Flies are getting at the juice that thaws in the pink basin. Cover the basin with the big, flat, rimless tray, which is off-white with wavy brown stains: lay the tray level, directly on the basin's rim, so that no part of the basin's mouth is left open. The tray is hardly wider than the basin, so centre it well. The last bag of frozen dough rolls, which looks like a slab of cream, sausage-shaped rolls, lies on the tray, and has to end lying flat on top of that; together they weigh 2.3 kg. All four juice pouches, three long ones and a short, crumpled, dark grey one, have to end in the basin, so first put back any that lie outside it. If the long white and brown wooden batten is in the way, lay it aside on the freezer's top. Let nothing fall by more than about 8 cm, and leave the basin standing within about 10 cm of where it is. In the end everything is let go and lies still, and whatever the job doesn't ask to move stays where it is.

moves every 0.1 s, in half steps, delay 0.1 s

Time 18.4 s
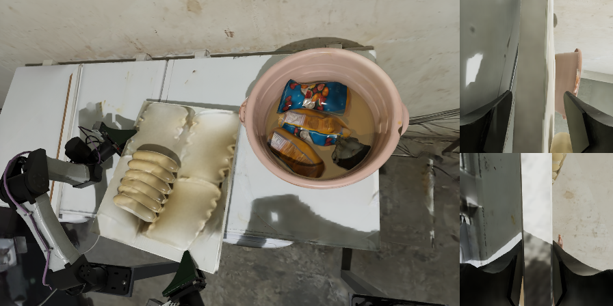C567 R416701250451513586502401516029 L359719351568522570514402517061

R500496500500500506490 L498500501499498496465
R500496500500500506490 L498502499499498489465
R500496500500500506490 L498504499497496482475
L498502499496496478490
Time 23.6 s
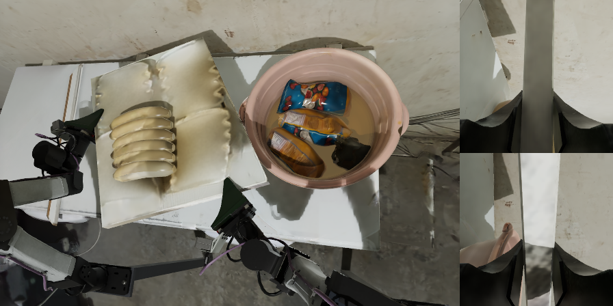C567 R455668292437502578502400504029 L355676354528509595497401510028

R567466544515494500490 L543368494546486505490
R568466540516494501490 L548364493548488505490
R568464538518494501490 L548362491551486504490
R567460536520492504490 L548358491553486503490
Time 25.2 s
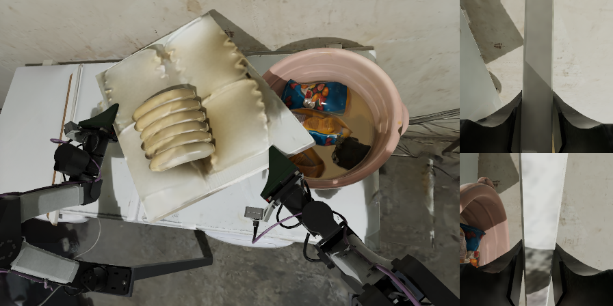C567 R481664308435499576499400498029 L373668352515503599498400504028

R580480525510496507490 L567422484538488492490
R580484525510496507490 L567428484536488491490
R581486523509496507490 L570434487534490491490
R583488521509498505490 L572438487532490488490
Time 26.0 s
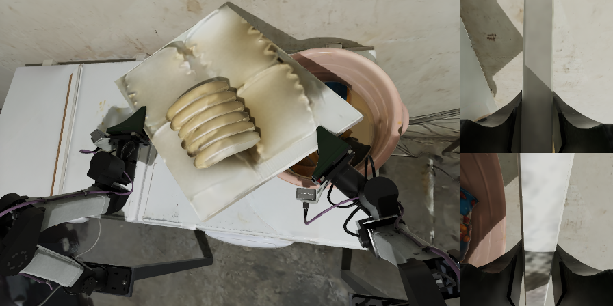C567 R510665318433499574498400497029 L397667346505500600498400501028

R586512526505502504490 L578468495522488489490
R587512531 L576472495520486489490
R586510533505502505490 L576476495518486488490
R584504534505500505490 L576478495518484488490
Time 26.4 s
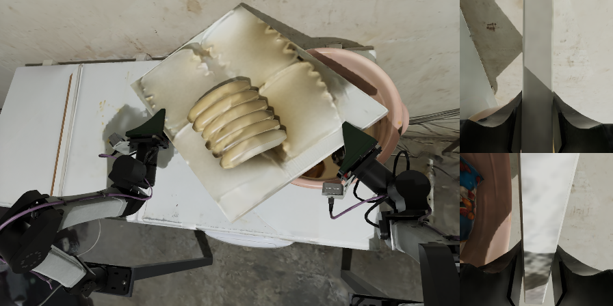C567 R525669320434501575497400499029 L410669344502501600500400501028

R586504533505500505490 L576480495516484488490
R586510533502500507490 L579486491513484489490
R587518531498500508490 L580494487510484493490
R589522531496502507490 L581502485508484494490
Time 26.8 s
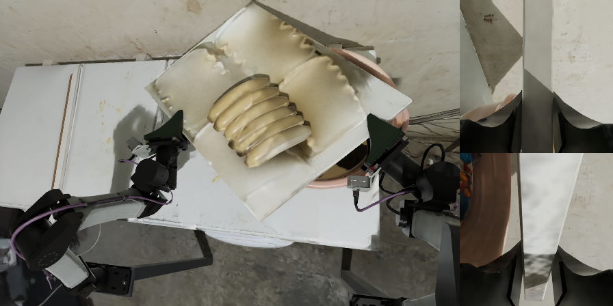C567 R537669324433500575497400497029 L421669342498499600499400499028

R589524529495502509490 L582508482507484496490
R589528529493502510490 L585514480505484497490
R589532529491502510490 L585522478502484501490
R582532525491502510490 L579526477501486502490
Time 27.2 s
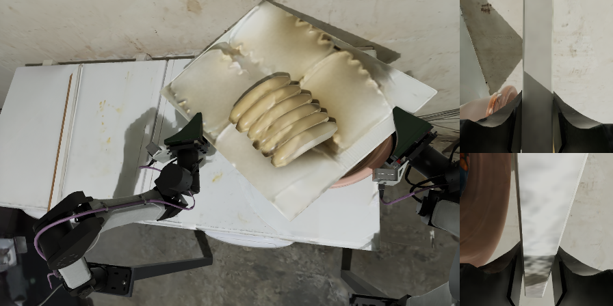C567 R552670327434499575497400496029 L436670339493498600499400498028

R573532523491502510490 L571526478499486504490
R560532521490502512490 L558528479499488504490
R550534520488502511490 L549530483498488506490
R538530519491502510490 L537532486498490506490
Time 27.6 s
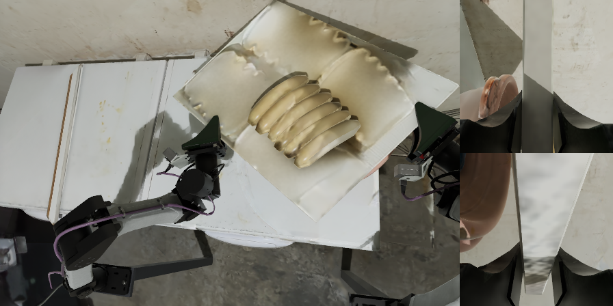C567 R563671329434498575498400496029 L446671335489498599500400498028

R534530518491502510490 L534530489498490506490
R530532519488502511490 L530530488498492506490
R530532519488502511490 L530530488498492506490
R529532516488502511490 L529530487498492506490
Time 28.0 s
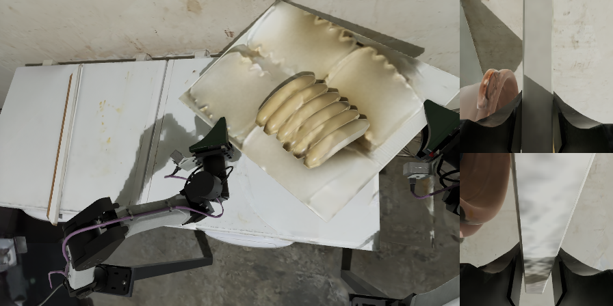C567 R567671330434498575498400495029 L450671334487497599499400497028

R529534516488504511490 L528532489498492506490
R529536516488504511490 L528532489498492506490
R526536518488504511490 L526532489498492508490
R520536516488504511490 L519530491498492508490
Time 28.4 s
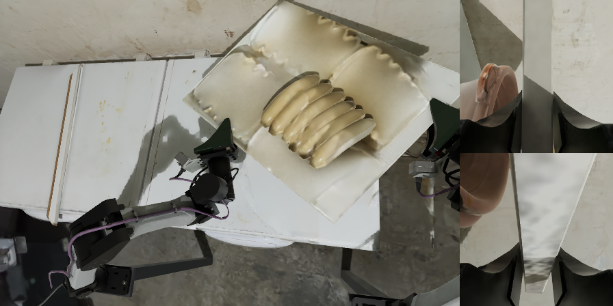C567 R570671330434498575498400495029 L453672333486497599499400497028

R515534515488504511490 L515530492496494507490
R512534516488504511490 L512530493496494507490
R510534515488502511490 L512530495496494507490
R510532515488502511490 L512530495498494508490
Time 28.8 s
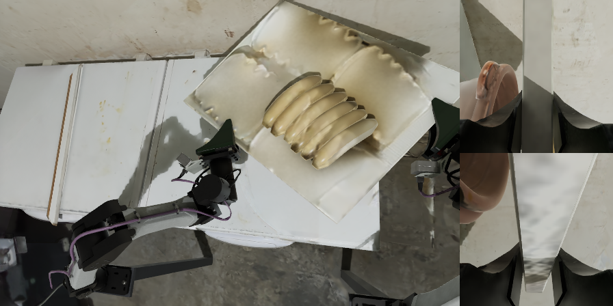C567 R571672330434498575498400495029 L454672333485497599499400497028

R509528513489504509490 L510530494498496506490
R508520508491504510490 L507526496
R503514503492504508490 L504518495
R501508502493502509490 L502514499
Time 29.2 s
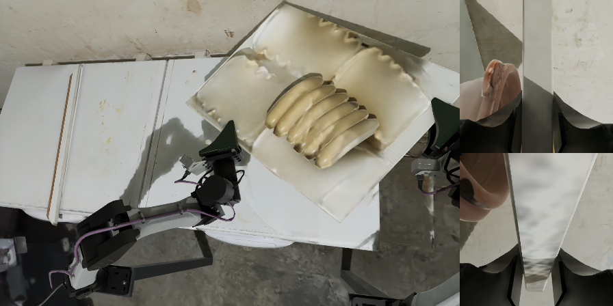C567 R572674332434498575499400497028 L455674332484497599500400498028

R499504502494500507490 L500510500
R499504502494500507490 L500508500
R498504499495500505490 L498506501
R498504499495500505490 L499506502
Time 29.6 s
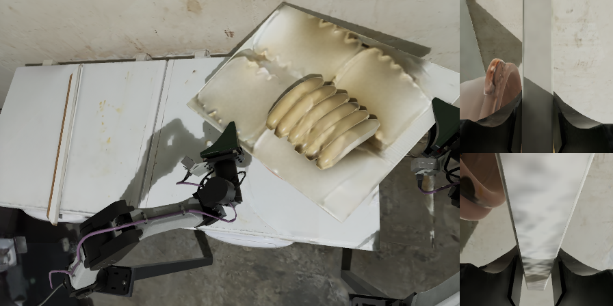C567 R573675332435498576500400498028 L455675332483497598500400497028

R498504499495500505490 L499508502
R498504499495500505490 L499508502
R498504499 L499508502
R498504499 L499508502
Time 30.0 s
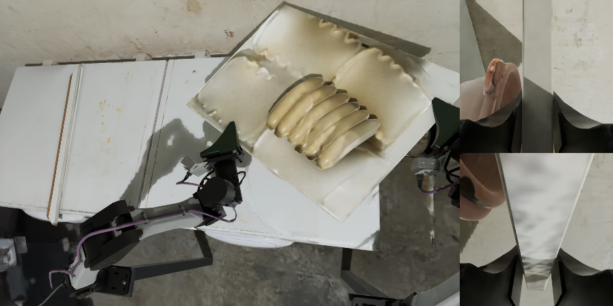C567 R573675332435498576500400498028 L455674332483497598500400497028

R498504499 L499508502
R498504499 L499506502
R501518498 L502524501
R502534499495500503490 L504538499497500503490
R503544497495500503490 L505550497
R503550497493498504490 L505552497495500505490
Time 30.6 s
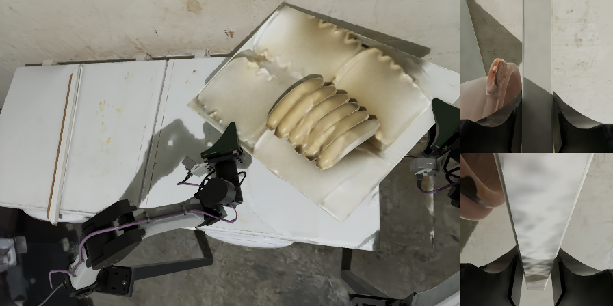C567 R573676332435498576500400498028 L455676332483497598500400497028

R504542495495498505490 L505546497495500505490
R504528495495498503490 L505532497495500503490
R504522495 L505526497
R504522495 L505526495
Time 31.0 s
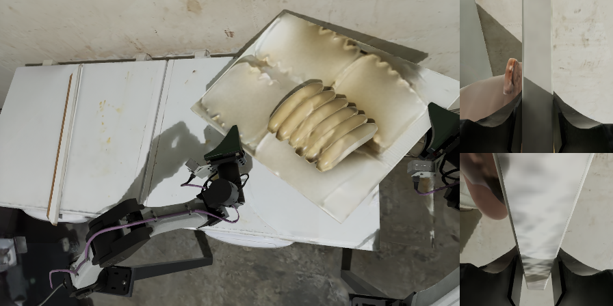C567 R573682332436499576500400499028 L456681332483498598500400498028

R505526495495498503490 L505532495
R504528493495496503490 L505534495
R504528493497496503490 L506534493
R504524495496496505490 L504528493495500505490
